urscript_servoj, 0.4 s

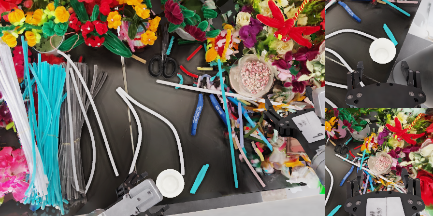R joints -58 13 0 -128 7 15 0, 265 -216 216, 82 13 -56, 15 -99 0, 70. L joints 39 34 28 -108 13 10 -24, 142 54 88, 31 -64 -71, -90 -43 0, 70. Camera 123 35 1035, 19 -3 -98, -14 -99 0
servoj([-1.0085, 0.2320, 0.0011, -2.2413, 0.1276, 0.2566, -0.0074]) # right
rq_move(0) # right
servoj([0.6722, 0.5863, 0.4817, -1.8775, 0.2275, 0.1703, -0.4250]) # left
rq_move(0) # left

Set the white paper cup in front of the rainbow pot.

servoj([0.5645, 0.4745, 0.5569, -1.7353, 0.2802, 0.1670, -0.4163]) # left
